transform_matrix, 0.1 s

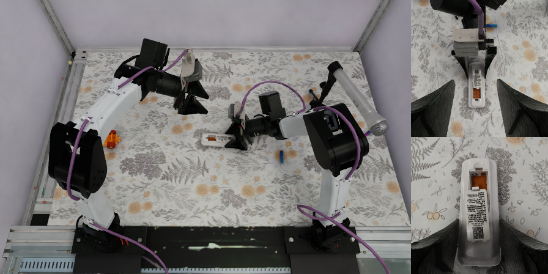R 333 -46 21, 3 91 -41, 100 -6 -4, 46. L 338 28 229, -5 -94 -34, -100 5 2, 49. Camera -184 21 976, 48 1 -88, 0 -100 -1
right matrix: 0.060 0.998 0.035 0.333 0.409 -0.056 0.911 -0.046 0.910 -0.041 -0.412 0.021; gripper: 0.046
left matrix: -0.001 -0.999 -0.052 0.338 -0.340 0.049 -0.939 0.028 0.940 0.017 -0.340 0.229; gripper: 0.049

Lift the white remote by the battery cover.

right matrix: 0.043 0.998 0.043 0.335 0.418 -0.057 0.907 -0.045 0.907 -0.021 -0.420 0.016; gripper: 0.032
left matrix: -0.001 -0.999 -0.052 0.338 -0.339 0.050 -0.939 0.028 0.941 0.017 -0.339 0.229; gripper: 0.050
